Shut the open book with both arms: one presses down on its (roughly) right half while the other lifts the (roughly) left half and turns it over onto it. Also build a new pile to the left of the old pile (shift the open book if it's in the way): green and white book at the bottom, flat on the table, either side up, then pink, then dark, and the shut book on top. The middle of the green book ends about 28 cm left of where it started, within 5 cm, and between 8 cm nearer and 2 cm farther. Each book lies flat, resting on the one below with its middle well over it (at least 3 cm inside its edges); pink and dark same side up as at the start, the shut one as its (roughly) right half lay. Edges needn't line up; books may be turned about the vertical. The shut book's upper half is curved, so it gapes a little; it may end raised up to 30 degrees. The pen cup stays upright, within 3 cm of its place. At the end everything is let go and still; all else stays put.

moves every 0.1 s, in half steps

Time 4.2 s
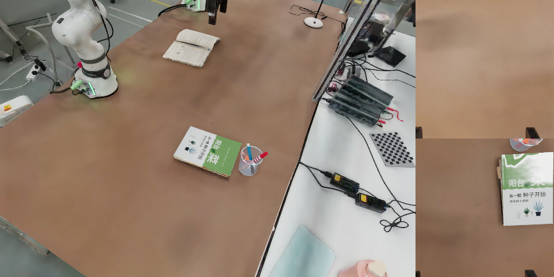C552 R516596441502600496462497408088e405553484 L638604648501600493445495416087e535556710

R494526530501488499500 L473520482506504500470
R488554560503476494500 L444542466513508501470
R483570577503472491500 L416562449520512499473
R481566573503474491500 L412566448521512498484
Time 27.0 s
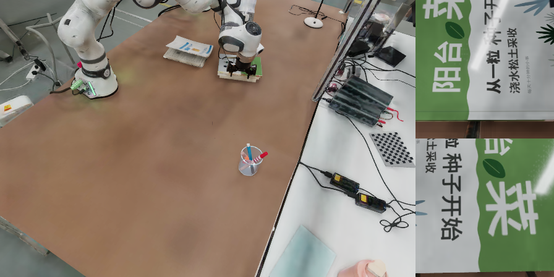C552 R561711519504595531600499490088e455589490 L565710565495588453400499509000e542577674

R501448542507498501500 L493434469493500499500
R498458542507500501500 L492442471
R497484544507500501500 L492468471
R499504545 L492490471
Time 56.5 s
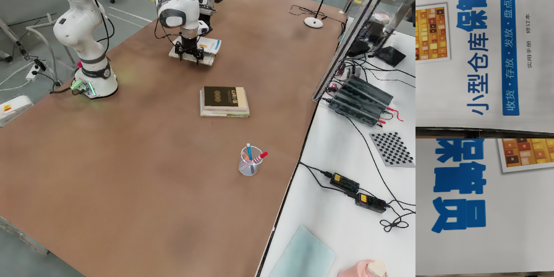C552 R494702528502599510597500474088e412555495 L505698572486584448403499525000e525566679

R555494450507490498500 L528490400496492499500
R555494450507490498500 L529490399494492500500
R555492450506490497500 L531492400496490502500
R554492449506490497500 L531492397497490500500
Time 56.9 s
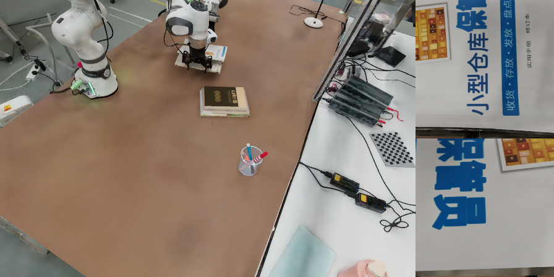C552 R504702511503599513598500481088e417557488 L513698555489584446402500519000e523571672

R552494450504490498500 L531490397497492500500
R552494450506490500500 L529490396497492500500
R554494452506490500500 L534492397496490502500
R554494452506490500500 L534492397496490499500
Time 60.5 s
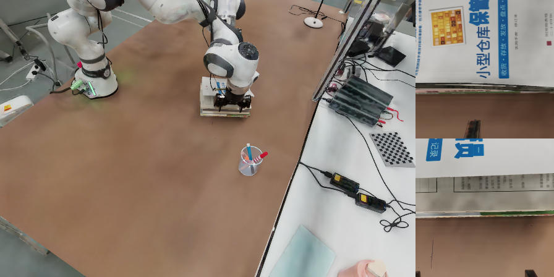C552 R540694438499598520600500504088e437578458 L538690511502583444400500496000e518594653

R500404462 L494424579
R500414467 L495430572
R502442477 L495454553
R504458484 L494468538
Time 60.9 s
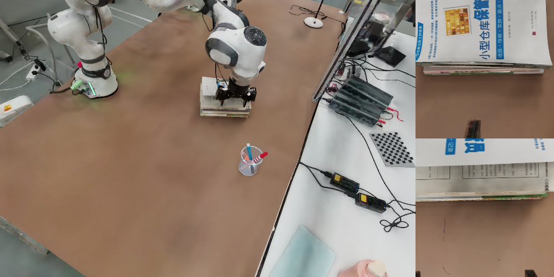C552 R540676429499598520600500504088e434575458 L537676526502583444400500497000e517576665

R501478496 L496486519
R500492503 L497494506
R500500506
R502498504
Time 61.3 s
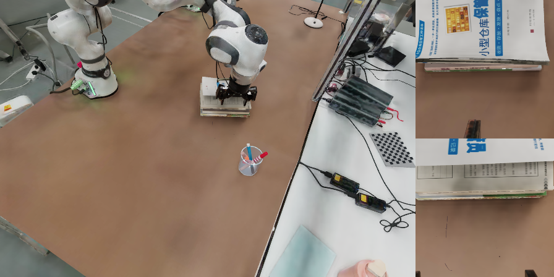C552 R540674429499598521600501504088e433575458 L537675527502583444400500497000e517574667

R504496504
R503498506
R502498504
R502498504
R502498504
R502498504
R502498504
R502498504
hold
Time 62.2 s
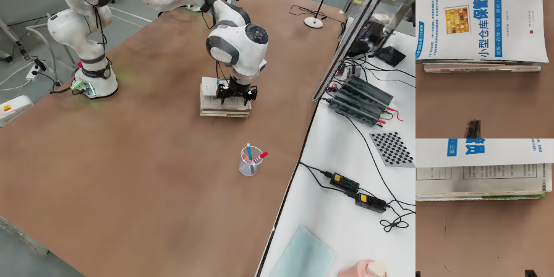C552 R540674429499598521600500504088e433575458 L537674527502583444400500497000e517574667

hold
hold
hold
hold
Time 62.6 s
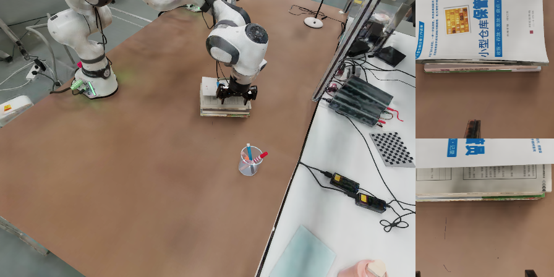C552 R540674429499598521600500504088e433575458 L537674527502583444400500497000e517574667

hold
hold
hold
hold
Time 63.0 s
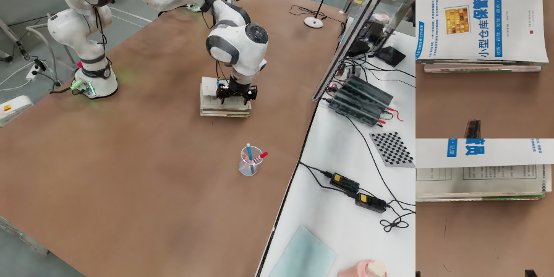C552 R540674429499598521600500504088e433575458 L537674527502583444400500497000e517574667

hold
hold
hold
hold
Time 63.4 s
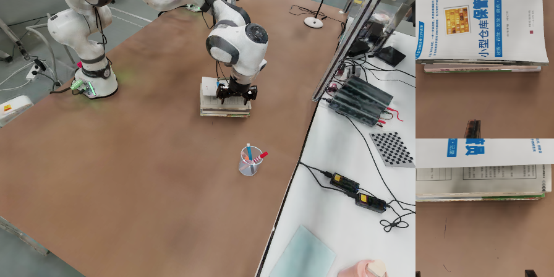C552 R540674429499598521600500504088e433575458 L537674527502583444400500497000e517574667

done
